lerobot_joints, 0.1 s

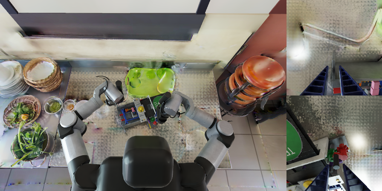R joints -66 -56 51 -107 -84 83 61, 358 -109 105, 0 18 -98, -100 -1 0, 28. L joints -74 46 -57 -78 69 87 22, 474 170 75, 16 6 -99, 34 -94 0, 22. Camera 44 -2 1171, 41 -2 -91, 0 -100 2
{"right_j1.pos": -65.6, "right_j2.pos": -56.4, "right_j3.pos": 50.7, "right_j4.pos": -106.6, "right_j5.pos": -83.6, "right_j6.pos": 83.1, "right_j7.pos": 60.7, "right_grip.pos": 27, "left_j1.pos": -73.6, "left_j2.pos": 45.7, "left_j3.pos": -57.4, "left_j4.pos": -78.3, "left_j5.pos": 68.8, "left_j6.pos": 87.1, "left_j7.pos": 22.3, "left_grip.pos": 22}

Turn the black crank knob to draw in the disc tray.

{"right_j1.pos": -65.1, "right_j2.pos": -55.9, "right_j3.pos": 51.3, "right_j4.pos": -106.2, "right_j5.pos": -83.0, "right_j6.pos": 82.6, "right_j7.pos": 60.3, "right_grip.pos": 27, "left_j1.pos": -73.2, "left_j2.pos": 45.1, "left_j3.pos": -57.7, "left_j4.pos": -77.5, "left_j5.pos": 68.4, "left_j6.pos": 86.4, "left_j7.pos": 22.8, "left_grip.pos": 21}
